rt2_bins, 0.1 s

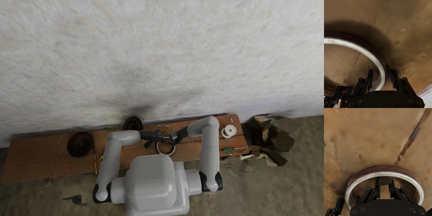R 289 -117 19, -3 9 -100, -91 -42 -1, 17. L 336 -36 18, 7 -12 -99, 88 47 0, 33. Camera 43 -36 1393, 39 -3 -92, -10 -100 -1

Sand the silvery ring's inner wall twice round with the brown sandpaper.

0 128 128 128 128 128 128 255 129 124 128 127 129 114 134
